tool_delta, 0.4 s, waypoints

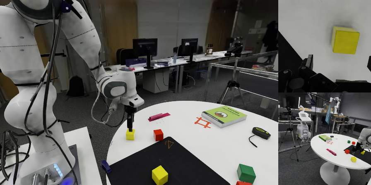R -58 489 658, -1 100 1, 6 -1 100, 90. Camera 584, -1 38 93, 100 3 0

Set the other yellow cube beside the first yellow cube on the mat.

R513512517501500508499
